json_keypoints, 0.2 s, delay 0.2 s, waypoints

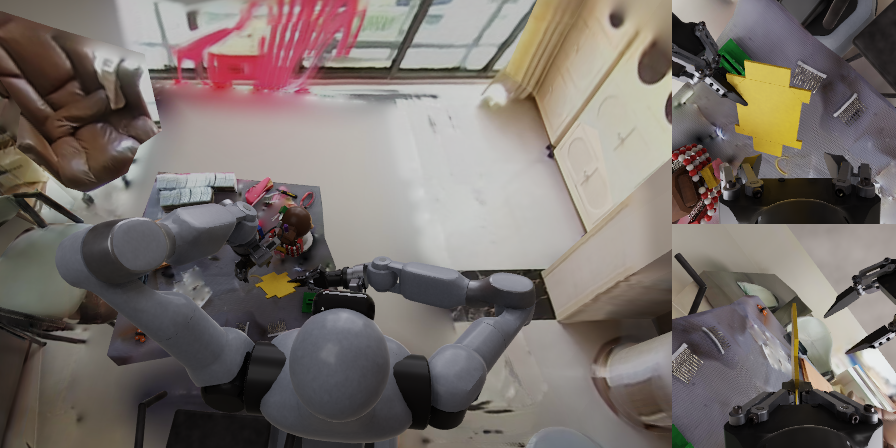R 336 170 151, -5 97 -25, 59 23 78, 4. L 329 261 215, 0 1 -100, -74 67 1, 71. Camera -130 -1 1291, 52 3 -86, 8 -100 1
{"right": {"points": [341.7, 54.2, 180.0, 328.8, 167.7, 141.2, 342.9, 173.1, 159.9]}, "left": {"points": [328.8, 260.1, 335.3, 294.8, 291.2, 215.5, 362.6, 230.5, 215.0]}}

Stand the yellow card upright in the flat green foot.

{"right": {"points": [334.8, 24.0, 202.3, 322.4, 132.7, 152.0, 338.0, 137.9, 163.3]}, "left": {"points": [329.1, 260.8, 335.3, 294.5, 291.5, 215.4, 362.9, 230.3, 215.1]}}
